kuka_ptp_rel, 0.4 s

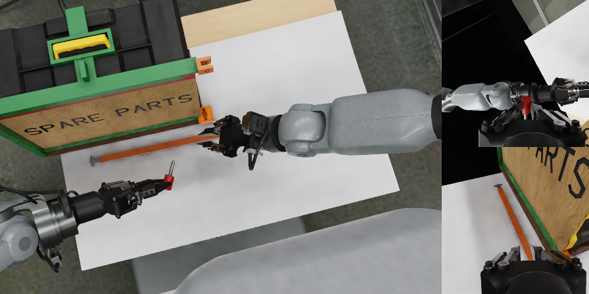R joints -5 42 -83 95 53 -5 1, 384 -20 73, 27 63 -73, 93 -36 3, 21. L joints -3 -13 86 -114 86 -4 -35, 268 70 292, 10 -94 -32, 49 33 -81, 17. Camera 120 1 1197, 20 -5 -98, -25 -97 0

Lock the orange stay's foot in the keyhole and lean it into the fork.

R: PTP_REL {A1 1.69, A2 8.61, A3 -0.84, A4 -7.23, A5 -2.68, A6 -0.41, A7 -6.54}
R: GRIP(27.0)
L: GRIP(0.0)
